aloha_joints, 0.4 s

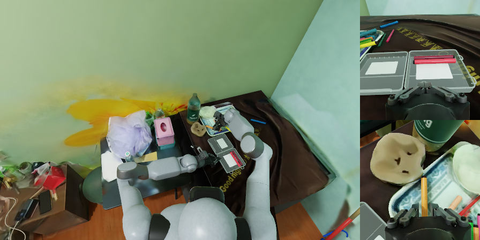R joints 34 79 -118 35 82 -12 -46, 765 -168 23, 35 24 -90, 90 -34 26, 23. L joints 2 -65 59 -92 -63 20 -7, 504 -200 24, 37 -78 -51, -90 -43 -1, 1. Camera -85 65 1187, 62 2 -78, 3 -100 0
[0.031, -1.127, 1.036, -1.601, -1.096, 0.341, -0.120, 0.01, 0.601, 1.373, -2.066, 0.605, 1.432, -0.204, -0.806, 0.25]

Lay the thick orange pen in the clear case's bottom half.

[0.032, -1.126, 1.039, -1.600, -1.097, 0.345, -0.118, 0.02, 0.601, 1.373, -2.066, 0.605, 1.432, -0.204, -0.806, 0.06]
